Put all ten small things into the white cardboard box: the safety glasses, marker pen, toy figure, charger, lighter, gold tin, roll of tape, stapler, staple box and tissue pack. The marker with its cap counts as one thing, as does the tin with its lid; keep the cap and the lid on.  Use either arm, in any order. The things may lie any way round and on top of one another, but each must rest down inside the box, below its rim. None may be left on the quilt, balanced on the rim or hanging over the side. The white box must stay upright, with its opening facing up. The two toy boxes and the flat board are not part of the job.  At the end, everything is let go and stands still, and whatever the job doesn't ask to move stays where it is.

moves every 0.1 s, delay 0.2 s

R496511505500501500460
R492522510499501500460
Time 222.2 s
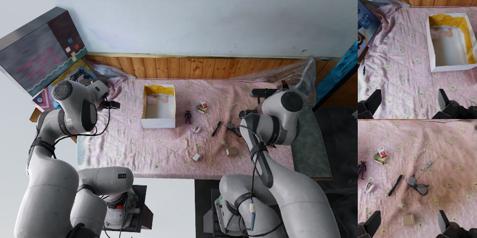C556 R592694385503589545600497498089e575641237 L413691392504588547600496497089e427641242

R489531515498502501460
R489530516497503501465
R490529516497504501475
R489529516497504501484
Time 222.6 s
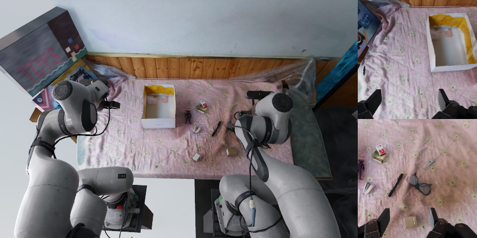C556 R589703389504590543600498495061e575636242 L413691392504588547600496497089e427641242

R489530515497504501494
R489529515496504501500
R489529515496504501500
R489528516496505502500
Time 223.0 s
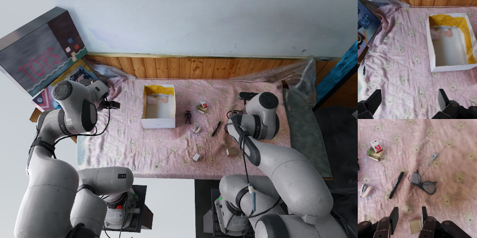C556 R584718396505593537599499489040e575625258 L413691392504588547600496497089e427641242

R489528516496505502500
R489529515496505501500
R489529516495506501500
R489529516495506502500
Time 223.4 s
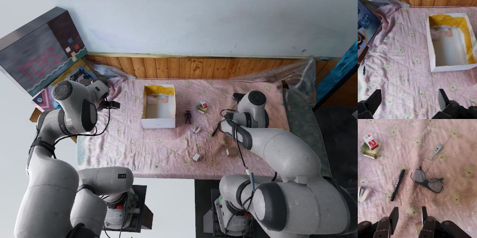C556 R580730402505595530598501481040e575617276 L413691392504588547600496497089e427641242

R490528516494506502500
R490529515494507502500
R489529515493508502500
R490529516493508502500
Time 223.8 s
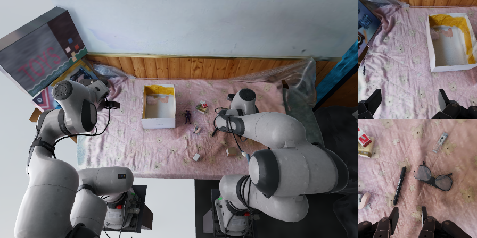C556 R576743407504598521596502472040e574614296 L413691392504588547600496497089e427641242

R490529516492508502500
R489530516492508502500
R489528515493508502500
R494516509496504501500
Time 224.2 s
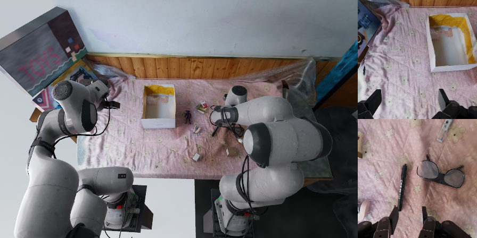C556 R572756413503600509592501460040e575616314 L413691392504588547600496497089e427641242

R495512507497503501500
R495512506497503501500
R493517509497503501500
R495515508498502501500
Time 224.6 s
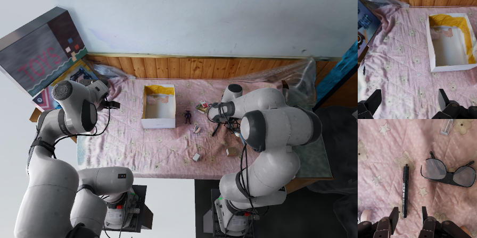C556 R570762416502600504589500455040e575618325 L413691392504588547600496497089e427641242

R496508506499502501500
R497506504
R496507504499501500500
R497507504499501500500
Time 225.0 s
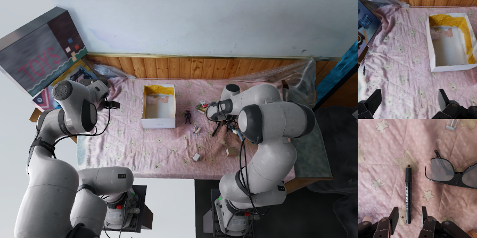C556 R568767419500600501588500452040e575621332 L413691392504588547600496497089e427641242

R498504503
R499504503
R499505503
R499506504
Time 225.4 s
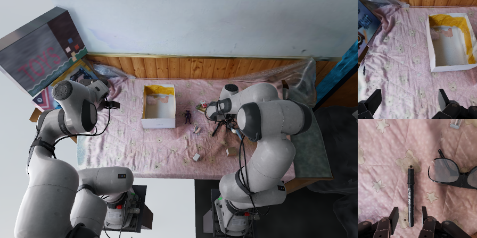C556 R567770420500600500587500451040e575623335 L413691392504588547600496497089e427641242

R499503503
hold
hold
hold
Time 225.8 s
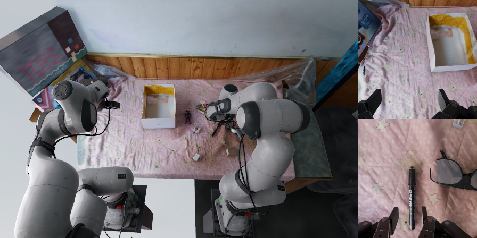C556 R566771420500600500587500451040e575624337 L413691392504588547600496497089e427641242

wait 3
R501511500
R501521499
R500520500
R499516501500501500500
R499511501
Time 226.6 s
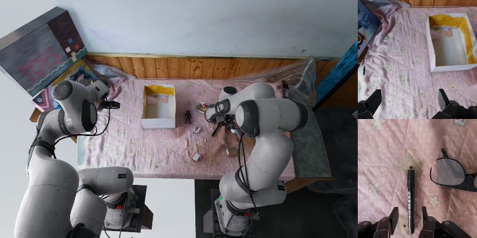C556 R567776420500600500587500451040e575625340 L413691392504588547600496497089e427641242

R500515500
R500514501
R500509501
R499507501
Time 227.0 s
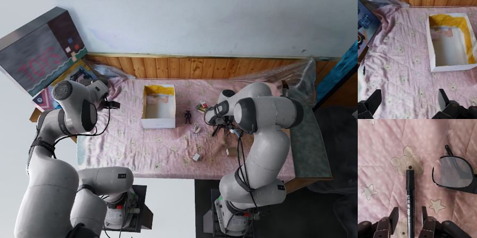C556 R567782420500600500587500450040e575628344 L413691392504588547600496497089e427641242

R500508501
R501509501
R500508501
R499505501
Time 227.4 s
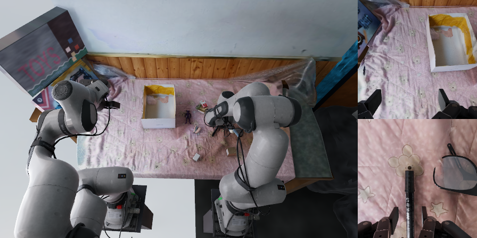C556 R567785420500600500587500450040e575629346 L413691392504588547600496497089e427641242

R499503501
hold
hold
hold
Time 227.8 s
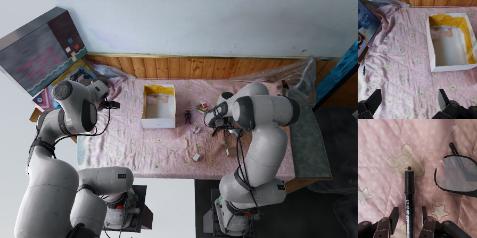C556 R566786420500600500587500450040e575630347 L413691392504588547600496497089e427641242

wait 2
R500500500500500500460
R500500500500500500460
R500500500500500500463
R500500500500500500472
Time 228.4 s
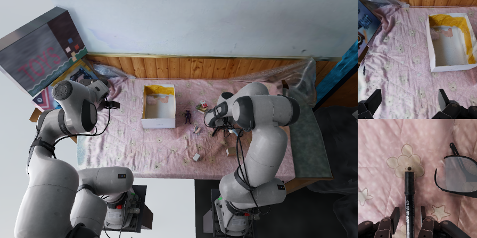C556 R566786420500600500587500450032e575631348 L413691392504588547600496497089e427641242

R500500500500500500482
R500500500500500500485
R500500500500500500485
R500500500500500500485
